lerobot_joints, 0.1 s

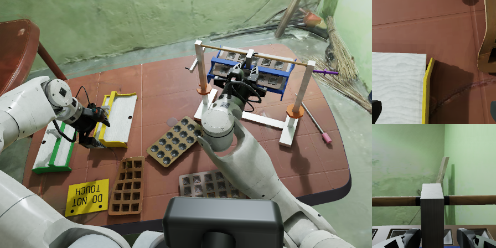R joints -63 -91 50 -98 19 28 -67, 571 -64 286, 94 -33 -4, -33 -94 0, 29. L joints -39 -35 77 -73 -47 -11 -56, 435 425 118, 7 -23 -97, -100 -6 -6, 82. Camera -4 -11 851, 54 17 -82, 9 -99 -14
{"right_j1.pos": -63.4, "right_j2.pos": -91.3, "right_j3.pos": 49.8, "right_j4.pos": -97.7, "right_j5.pos": 19.0, "right_j6.pos": 28.4, "right_j7.pos": -66.8, "right_grip.pos": 35, "left_j1.pos": -39.2, "left_j2.pos": -35.4, "left_j3.pos": 76.8, "left_j4.pos": -73.2, "left_j5.pos": -47.3, "left_j6.pos": -10.8, "left_j7.pos": -56.1, "left_grip.pos": 99}

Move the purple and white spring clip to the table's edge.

{"right_j1.pos": -64.6, "right_j2.pos": -91.5, "right_j3.pos": 48.8, "right_j4.pos": -99.4, "right_j5.pos": 18.5, "right_j6.pos": 29.2, "right_j7.pos": -67.8, "right_grip.pos": 36, "left_j1.pos": -39.2, "left_j2.pos": -35.4, "left_j3.pos": 76.8, "left_j4.pos": -73.2, "left_j5.pos": -47.3, "left_j6.pos": -10.8, "left_j7.pos": -56.1, "left_grip.pos": 100}
